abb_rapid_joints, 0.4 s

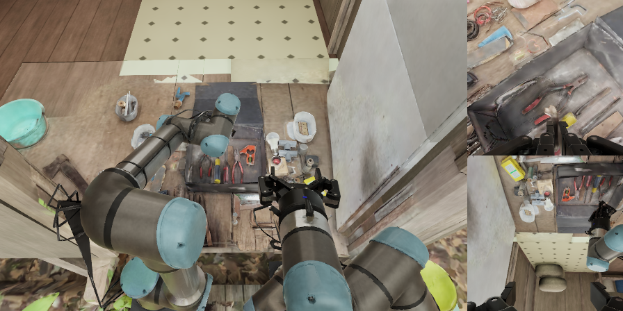R joints 129 -150 112 -102 -128 24, 146 -164 566, 86 -10 -50, 9 100 -5, 87. L joints -104 -97 -111 -61 104 -248, 473 53 150, 8 23 -97, 81 -58 -7, 9. Camera -145 -39 1086, 54 1 -84, 0 -100 -1
T_ROB_R: MoveAbsJ [128.8,-150.2,111.8,-102.0,-128.4,24.0], vmax, fine, tool0;
T_ROB_R: g_MoveTo 87.3;
T_ROB_L: MoveAbsJ [-104.2,-97.1,-110.7,-61.0,104.2,-248.0], vmax, fine, tool0;
T_ROB_L: g_MoveTo 9.1;

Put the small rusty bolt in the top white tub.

T_ROB_L: MoveAbsJ [-114.6,-112.0,-91.6,-63.7,100.9,-239.1], vmax, fine, tool0;
T_ROB_L: g_MoveTo 0.1;
